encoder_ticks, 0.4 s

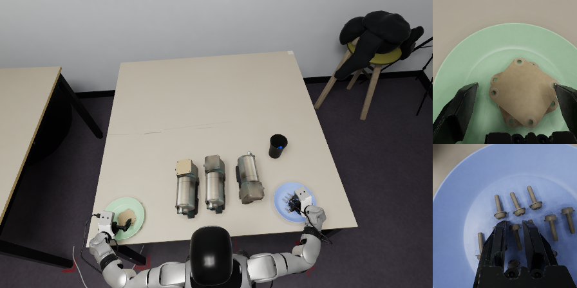R joints -18 -61 -1 36 25 20 59, 280 -355 16, 57 29 -77, 42 -91 -2, 16. L joints -1 72 13 39 -42 11 -56, 263 403 41, 75 -21 -62, -26 -97 2, 81. Camera -86 -8 1174, 52 -2 -85, -7 -100 -2
1848,1349,2034,2460,2328,2272,2722,16,2041,2866,2194,2493,1572,2176,1416,81

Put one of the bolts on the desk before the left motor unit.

1848,1350,2037,2458,2327,2271,2721,0,2041,2866,2194,2493,1572,2176,1416,82
